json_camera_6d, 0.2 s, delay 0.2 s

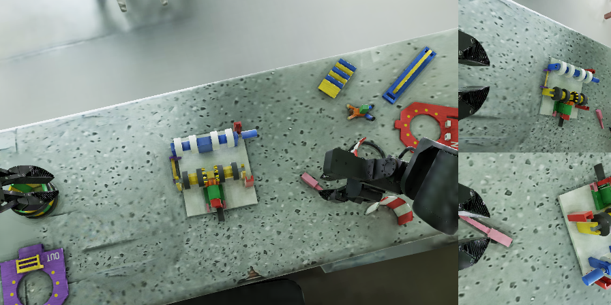R 224 76 981, -39 15 91, 20 -95 24, 26. L -352 67 827, 52 4 85, 41 86 -29, 26. Camera 1018, 0 -31 -95
{"right": {"position": [0.224, 0.076, 0.981], "rotation": [-0.899, -0.276, -0.339, 0.200, -0.949, 0.242], "gripper": 0.026}, "left": {"position": [-0.352, 0.067, 0.827], "rotation": [0.746, -0.501, -0.439, 0.410, 0.865, -0.289], "gripper": 0.026}}

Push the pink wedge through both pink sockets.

{"right": {"position": [0.221, 0.076, 0.984], "rotation": [-0.918, 0.002, -0.396, -0.092, -0.974, 0.207], "gripper": 0.026}, "left": {"position": [-0.352, 0.067, 0.827], "rotation": [0.746, -0.501, -0.438, 0.410, 0.865, -0.289], "gripper": 0.027}}
